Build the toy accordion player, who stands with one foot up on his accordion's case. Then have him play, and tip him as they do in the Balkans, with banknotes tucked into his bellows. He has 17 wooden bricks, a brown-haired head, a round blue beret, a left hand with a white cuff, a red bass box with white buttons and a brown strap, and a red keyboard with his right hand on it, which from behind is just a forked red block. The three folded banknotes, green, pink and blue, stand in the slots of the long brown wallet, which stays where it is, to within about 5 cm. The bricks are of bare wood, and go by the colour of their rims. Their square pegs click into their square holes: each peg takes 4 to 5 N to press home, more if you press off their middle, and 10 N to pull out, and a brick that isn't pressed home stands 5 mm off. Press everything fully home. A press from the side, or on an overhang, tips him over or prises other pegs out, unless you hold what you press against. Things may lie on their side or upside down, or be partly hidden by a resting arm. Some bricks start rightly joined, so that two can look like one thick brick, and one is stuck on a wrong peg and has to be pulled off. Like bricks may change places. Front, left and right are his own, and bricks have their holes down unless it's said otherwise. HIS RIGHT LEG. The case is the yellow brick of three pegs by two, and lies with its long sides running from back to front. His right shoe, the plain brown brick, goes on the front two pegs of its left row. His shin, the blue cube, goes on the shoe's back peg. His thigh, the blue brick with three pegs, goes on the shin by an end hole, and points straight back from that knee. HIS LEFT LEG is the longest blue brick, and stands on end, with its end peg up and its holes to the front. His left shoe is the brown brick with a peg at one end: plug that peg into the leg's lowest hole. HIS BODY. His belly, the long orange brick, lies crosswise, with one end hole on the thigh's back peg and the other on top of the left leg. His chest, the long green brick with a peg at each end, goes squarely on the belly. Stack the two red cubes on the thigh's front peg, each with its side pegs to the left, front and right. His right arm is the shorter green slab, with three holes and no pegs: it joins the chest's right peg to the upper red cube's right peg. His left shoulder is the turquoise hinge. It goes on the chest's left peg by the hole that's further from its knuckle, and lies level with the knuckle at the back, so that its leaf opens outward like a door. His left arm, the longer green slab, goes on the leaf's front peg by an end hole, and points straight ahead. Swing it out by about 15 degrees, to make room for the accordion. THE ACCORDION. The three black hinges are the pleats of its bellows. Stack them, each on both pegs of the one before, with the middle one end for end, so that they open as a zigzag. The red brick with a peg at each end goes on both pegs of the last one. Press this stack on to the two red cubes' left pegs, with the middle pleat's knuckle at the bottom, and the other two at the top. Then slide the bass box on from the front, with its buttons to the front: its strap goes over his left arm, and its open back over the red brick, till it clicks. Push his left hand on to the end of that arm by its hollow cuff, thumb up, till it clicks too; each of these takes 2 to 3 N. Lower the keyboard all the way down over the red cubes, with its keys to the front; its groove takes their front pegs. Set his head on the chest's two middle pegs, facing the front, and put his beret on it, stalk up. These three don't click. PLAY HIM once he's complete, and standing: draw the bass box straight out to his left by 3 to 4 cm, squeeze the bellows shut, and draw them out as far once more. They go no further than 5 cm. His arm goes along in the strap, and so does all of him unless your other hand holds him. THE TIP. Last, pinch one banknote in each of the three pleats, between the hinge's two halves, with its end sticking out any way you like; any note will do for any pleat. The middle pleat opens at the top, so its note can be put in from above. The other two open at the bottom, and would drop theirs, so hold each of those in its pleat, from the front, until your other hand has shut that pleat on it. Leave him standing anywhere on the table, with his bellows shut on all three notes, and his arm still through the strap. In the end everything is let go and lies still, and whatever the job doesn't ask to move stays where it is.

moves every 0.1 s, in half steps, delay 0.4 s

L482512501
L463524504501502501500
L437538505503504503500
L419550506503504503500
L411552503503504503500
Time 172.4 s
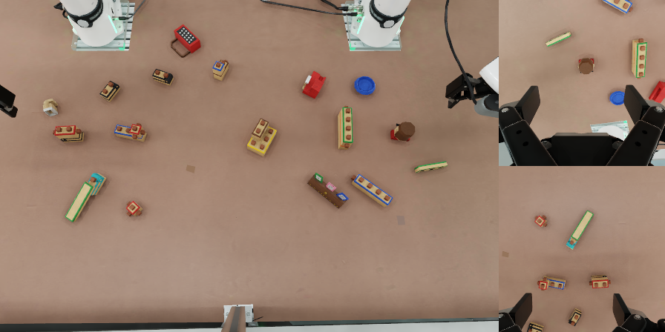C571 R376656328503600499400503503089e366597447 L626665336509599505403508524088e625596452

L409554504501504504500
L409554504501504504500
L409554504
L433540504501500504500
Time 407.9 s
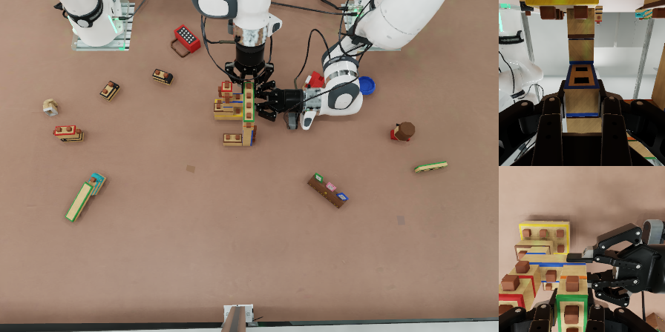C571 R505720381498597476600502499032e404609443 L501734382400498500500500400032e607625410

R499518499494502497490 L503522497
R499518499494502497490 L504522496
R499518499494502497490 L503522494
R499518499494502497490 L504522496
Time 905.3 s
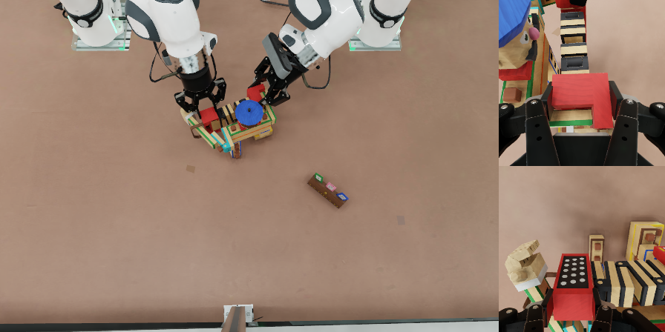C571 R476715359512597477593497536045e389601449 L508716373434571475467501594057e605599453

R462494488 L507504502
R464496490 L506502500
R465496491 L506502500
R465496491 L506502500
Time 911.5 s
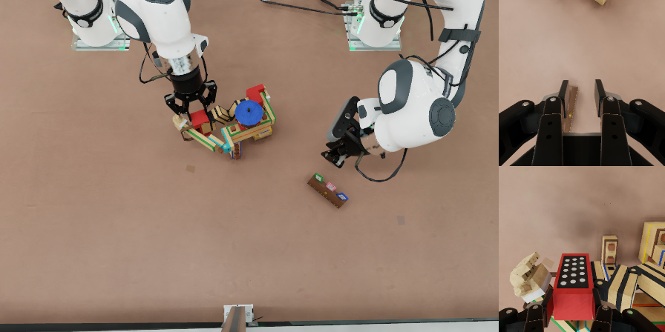C571 R469714358509597476593500536045e386600450 L561721331466592518555504583031e610610426

L502550455498512491500e491550451
L495542464499508496500
L493540471497506497500
L491538473497506497500
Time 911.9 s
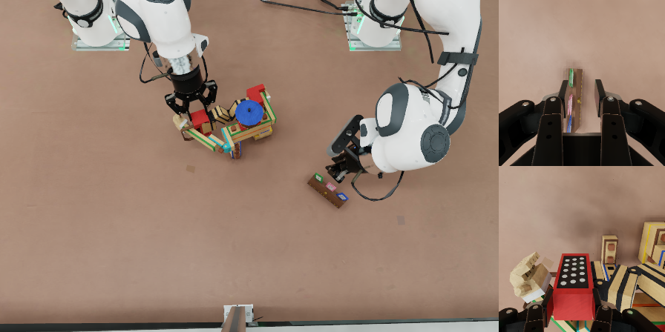C571 R470714358509597476593500536045e386600450 L564729324473594521564501576031e608616418

L493534471496504498500
L492534470496504498500
L492534470494504497500
L490536468493502498500
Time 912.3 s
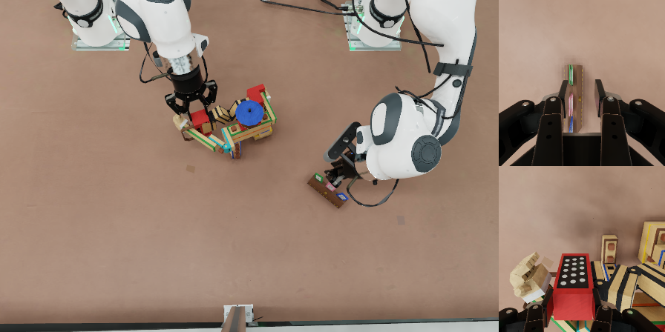C571 R470714358510596475593500536045e386600450 L564733324475594523566500575031e608619415

L490538468493502498500
L492534470493502498500
L493530471493502498500
L493524471493502498500
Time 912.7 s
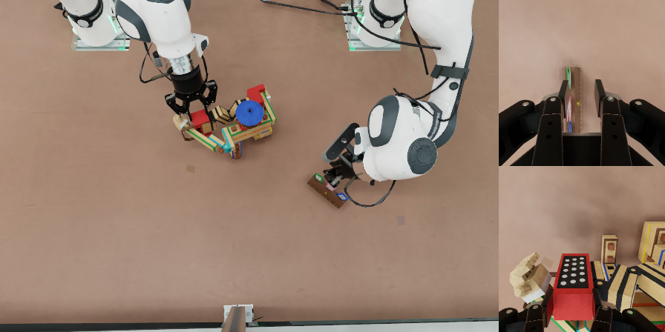C571 R470714358510596475593500536045e386600450 L563735324475594523567499575031e607620414

L494520473493502498500
L494520473496502498500
L494520473496502498500
L494520473496502498500
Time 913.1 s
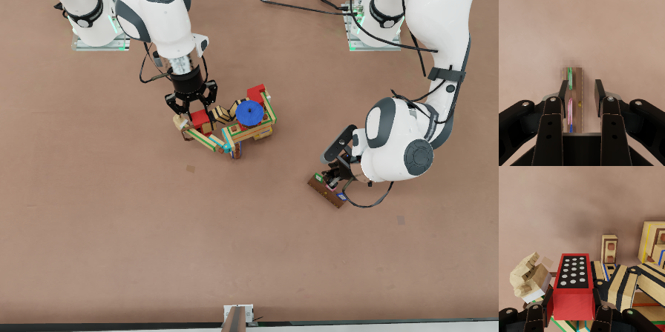C571 R470714358510596475593500536045e386600450 L563737324475594523567499575031e607621414

L494520473496502498500
L494520473496502498500
L494518473496502498500
L495514477
L498508483
L501502489
L500498492
L502498493
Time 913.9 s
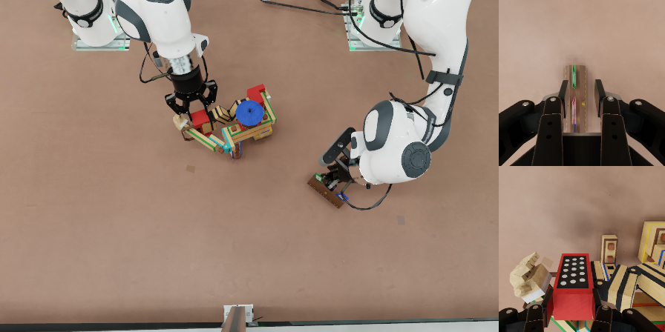C571 R470714358510596475593500536045e386600450 L562739322476594522567500574031e606623412

L502498496
L502498496
L502498496
L502498496
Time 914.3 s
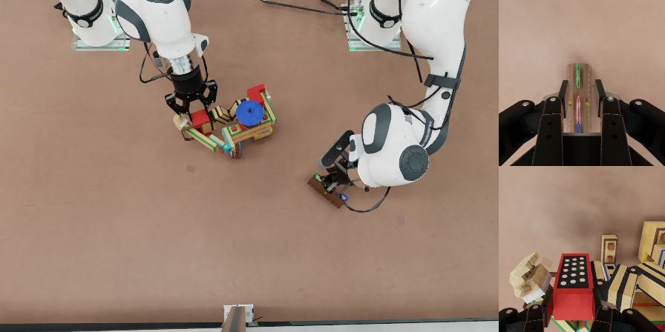C571 R470714358510596475593500536045e386600450 L562740321476595522567500574031e606624412

L502498496
L502498496
L502498496
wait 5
L493516507
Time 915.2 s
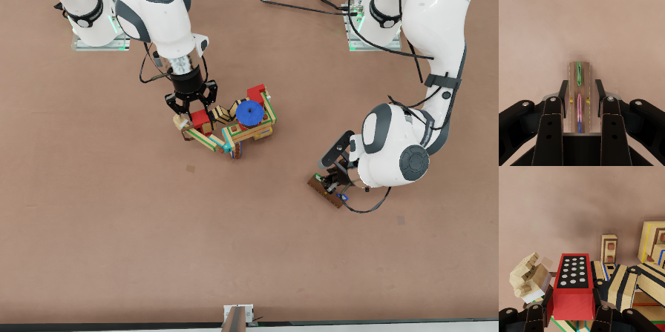C571 R470714358510596475593500536045e386600450 L562739320476595521567500574031e606624411

L485526511
L485530513
L487532515
L492530515
L494524514
L495522515
L495520515
L495518515
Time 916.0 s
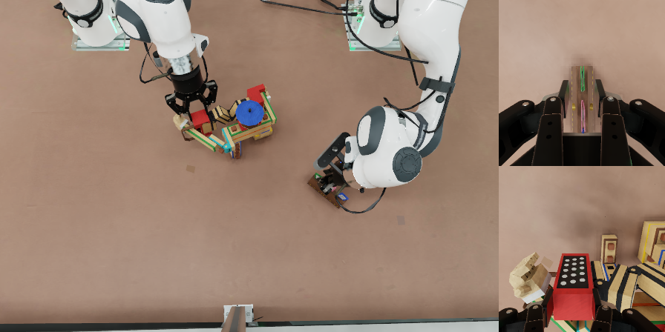C571 R470714358510596475593500536045e386600450 L560744321476595522568500574031e605625410

L495518518
L496514517
L496508514
L498504513
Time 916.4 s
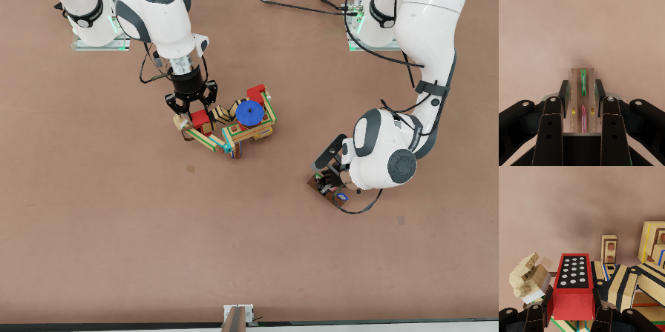C571 R470714358510596476593500536045e386600450 L560747321476595522568500574031e605627409

L498502513
L498500513
L498500513
L498500513
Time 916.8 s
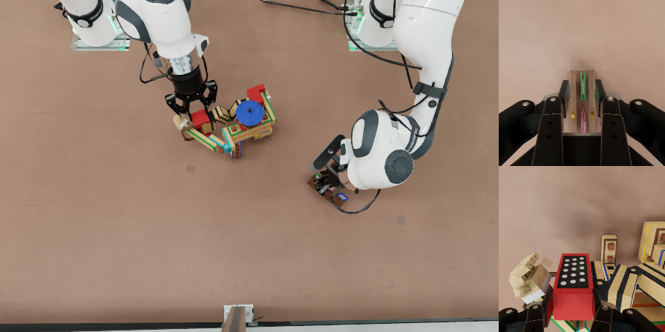C571 R470714358510596476593500536045e386600450 L559749322476595522568500574031e605627409

L498500513
L498500513
L498500513
L497498511
L500494508
L500492506
L503490503
L503490503
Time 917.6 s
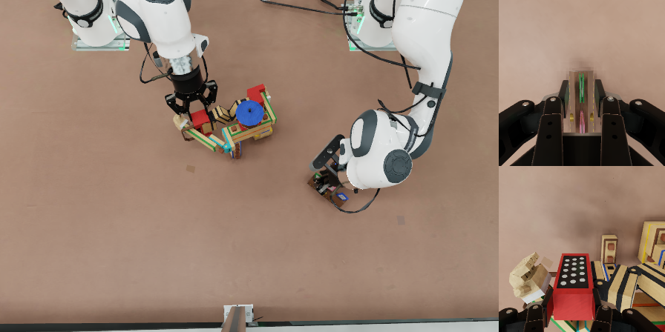C571 R470714358510596476593500536045e386600450 L559750323477595522568500574031e604627409

L504492502
L503492503
L503492503
L501492501
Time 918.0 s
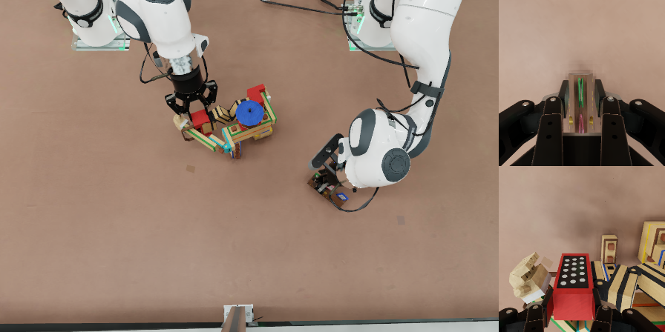C571 R470714358510596476593500536045e386600450 L559749323476595522567500574031e604627410

L501492501
L501492501
L503492500
L503492500
L503494500
L503494503
L501496504
L501496504
L501496501
L501494501
L501494501
L501494501499500501470
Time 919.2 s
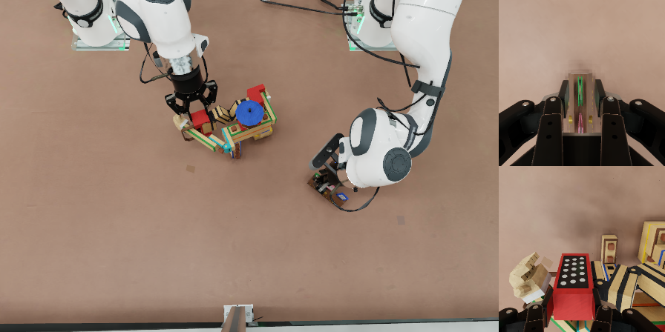C571 R470714358510596476593500536045e386600449 L559749323476595522567500574031e604627410

L501496501499500501470
L501496501499500501470
L501496501500500500486
L501496501
L501494501
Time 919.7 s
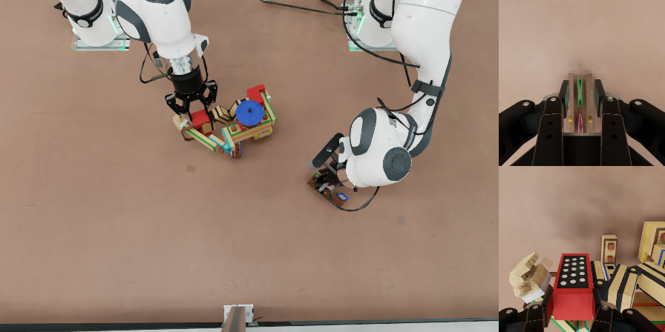C571 R470714358510596475593500536045e386600449 L559749323476595521567500574015e604626410

L501494501
L501494501
L501494501
L501494501
L501496501
L498476504
L494456508
L497422524501500499499
L502394541502500496499
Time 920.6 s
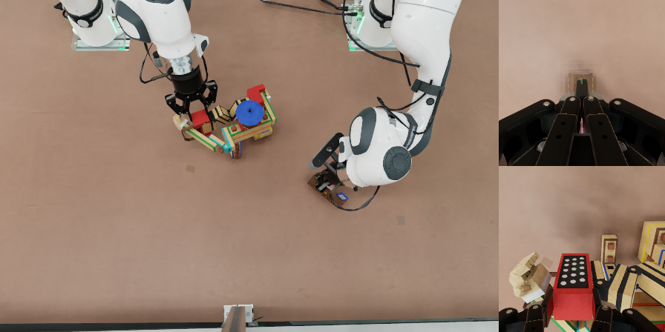C571 R470714358510596475593500536045e386600449 L559749323476595521567501574001e604626410

L515376570505502490499
L529372595506500483499
L543380613505502476499
L551388621503502473499
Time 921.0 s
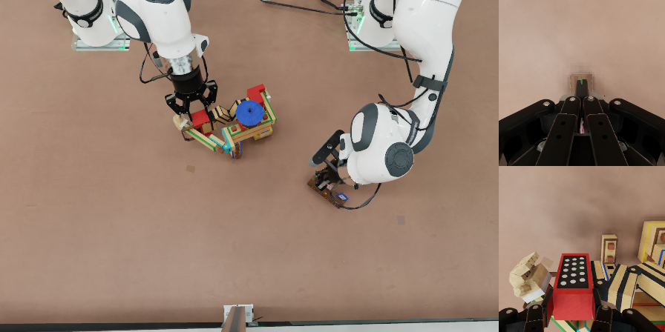C571 R470714358510596475593500536045e386600449 L557741324476595520568502573001e605622414

L550396627502502469499
L549400628500502467499
L545404630498502464499
L542408629496504463499
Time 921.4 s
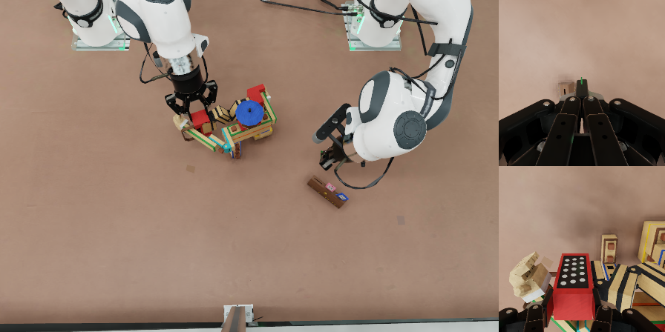C571 R470714358510596475593500536045e386600449 L560722337482596522570497571001e608610427

L531422618493504463499
L523434603489504464499
L517444590488502465499
L514462560489500473499
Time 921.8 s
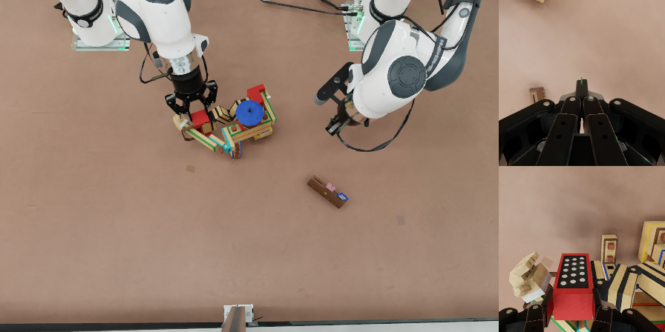C571 R470714357510596475593500536045e386600449 L565708356496597523571486569001e613601443

L506466557486502470499
L501468558483504467499
L493466563481504464499
L478466568474506462499
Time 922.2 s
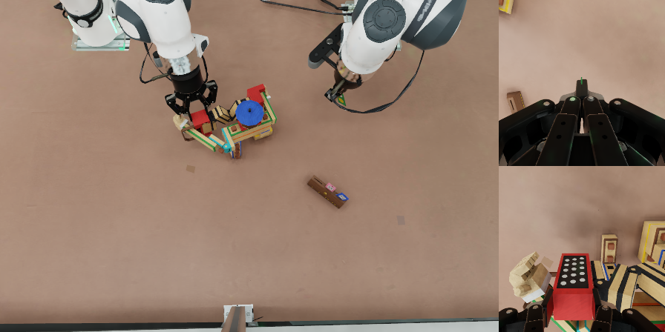C571 R470714357510596475593500536045e386600449 L566699372510597520571479567001e618596456

L470468568468506462499
L475472553468506467499
L469476549465508470499
L464480546462508470499
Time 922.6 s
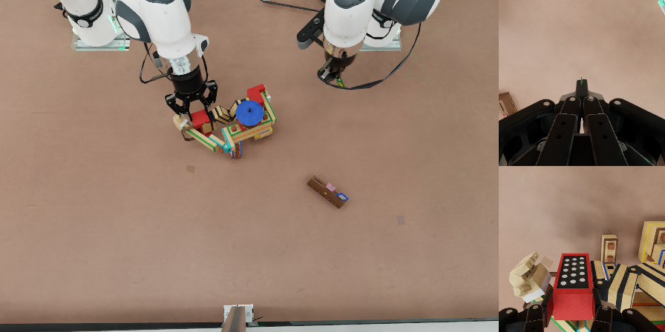C571 R470714357510596475593500536045e386600449 L563696382524596514571473566001e619595463

L470482533464506476499
L460482536460508477499
L454482536457510479499
L461482525463508483499
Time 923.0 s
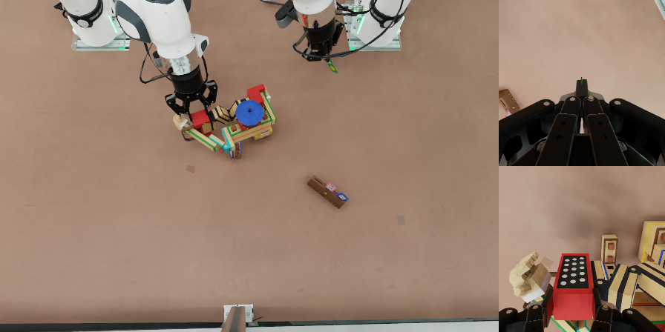C571 R470714357510596475593500536045e386600449 L557694393538592499570472565001e619595468

L449486527458510484499
L439490525455512486499
L445492517461510490499
L431504514459512491499
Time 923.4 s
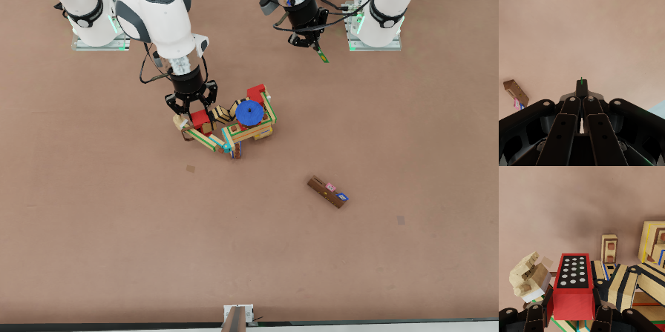C571 R470714357510596475593500536045e386600449 L550694402546587482572476565001e618595471

L420514507458512495499
L422516500461510495499
L411528497463512498499
L401534492464512502499
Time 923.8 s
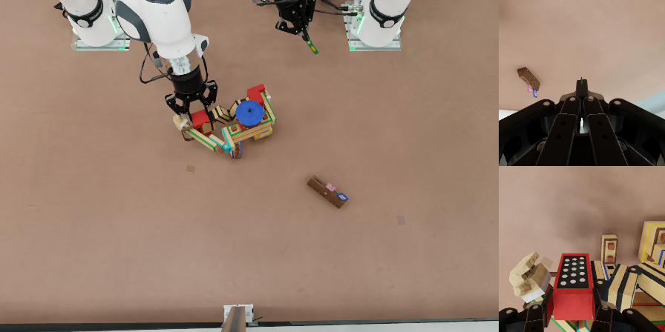C571 R470714357510596475593500536045e386600449 L544694408548580464576483563001e616595472

L389538487464514505499
L404526487473510506499
L400532482477508507499
L397536472477508510499
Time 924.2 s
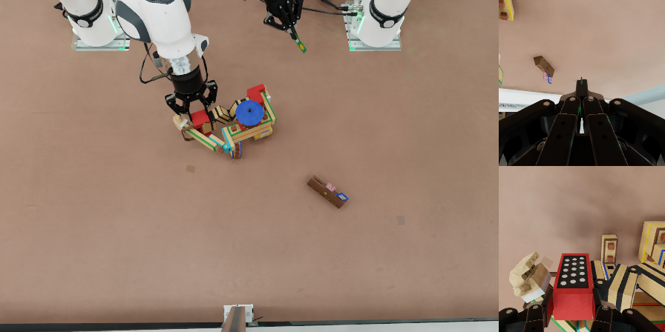C571 R470714357510596475593500536045e386600449 L536698411546571447580492559001e610596470

L388540466474510510499
L402536473480508510499
L401544474481508512499
L397546467481508512499
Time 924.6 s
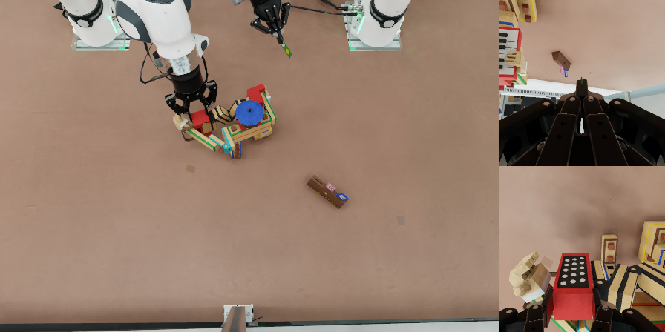C571 R470714357510596475593500536045e386600449 L527703410542565436584499554001e601599465

L390548459478510514499
L404540466482508513499
L406546461485506513499
L403550456485508513499
